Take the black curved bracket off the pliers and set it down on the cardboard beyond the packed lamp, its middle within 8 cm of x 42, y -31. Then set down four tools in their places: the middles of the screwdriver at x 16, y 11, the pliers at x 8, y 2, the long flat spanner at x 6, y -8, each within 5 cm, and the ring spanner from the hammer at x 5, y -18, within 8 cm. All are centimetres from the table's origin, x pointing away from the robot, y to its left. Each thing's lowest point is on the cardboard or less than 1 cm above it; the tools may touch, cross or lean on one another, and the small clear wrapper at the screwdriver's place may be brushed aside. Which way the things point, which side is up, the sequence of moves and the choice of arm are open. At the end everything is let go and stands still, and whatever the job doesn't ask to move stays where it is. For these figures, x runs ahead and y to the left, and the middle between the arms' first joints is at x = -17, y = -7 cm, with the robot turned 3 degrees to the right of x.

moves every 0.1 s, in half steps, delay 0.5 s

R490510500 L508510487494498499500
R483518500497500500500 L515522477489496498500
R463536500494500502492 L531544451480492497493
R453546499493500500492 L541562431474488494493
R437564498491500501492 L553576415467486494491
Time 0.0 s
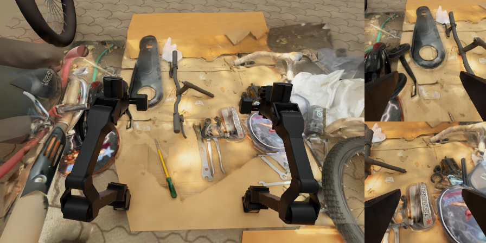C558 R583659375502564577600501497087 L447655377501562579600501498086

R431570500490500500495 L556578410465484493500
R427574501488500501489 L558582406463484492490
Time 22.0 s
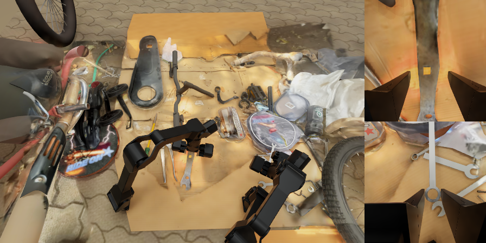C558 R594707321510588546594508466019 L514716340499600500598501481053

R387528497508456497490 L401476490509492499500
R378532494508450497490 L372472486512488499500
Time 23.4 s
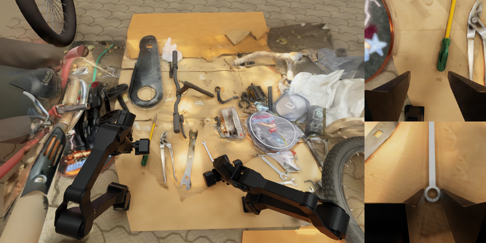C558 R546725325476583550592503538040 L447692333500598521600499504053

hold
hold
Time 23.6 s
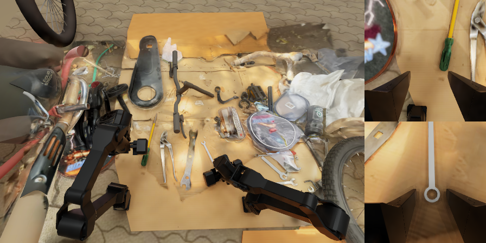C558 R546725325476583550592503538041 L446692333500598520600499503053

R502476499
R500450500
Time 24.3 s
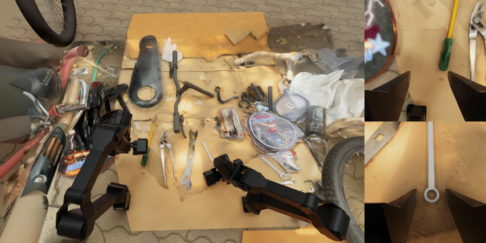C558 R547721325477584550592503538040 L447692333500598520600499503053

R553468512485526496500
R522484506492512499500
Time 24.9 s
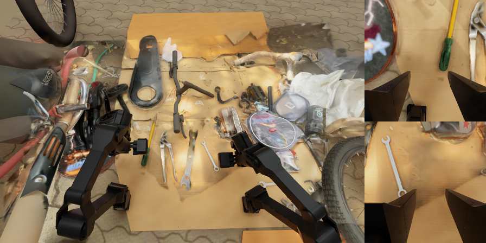C558 R566701329497594535600501505040 L447692333500598520600499503053

hold
hold
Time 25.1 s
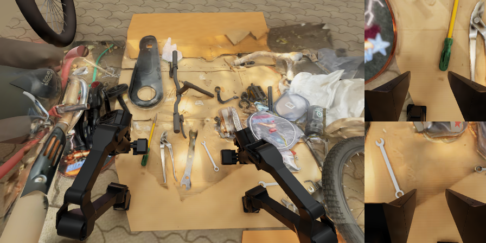C558 R566701329498594534600501503040 L447692333500598520600499503053

hold
hold
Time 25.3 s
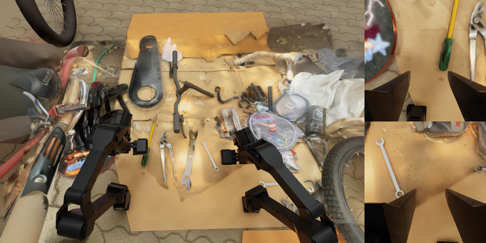C558 R566701329498594534600501503040 L447692333500598520600499503053

hold
hold
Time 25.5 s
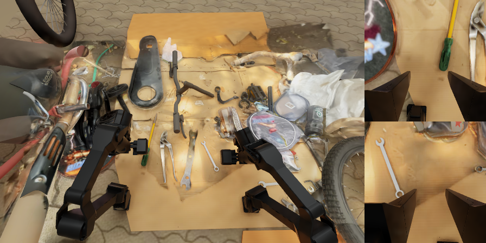C558 R566701329498594534600501503040 L447692333500598520600499503053

hold
hold
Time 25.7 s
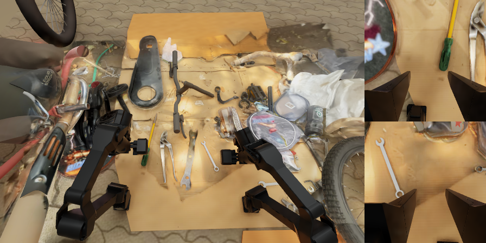C558 R566701329498594534600501503040 L447692333500598520600499503053

hold
hold
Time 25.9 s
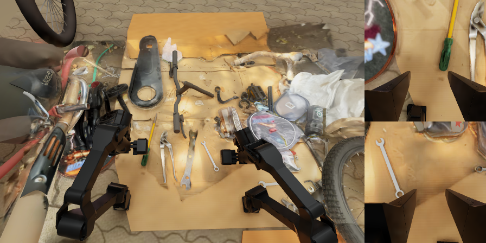C558 R566701329498594534600501503040 L447692333500598520600499503053

done
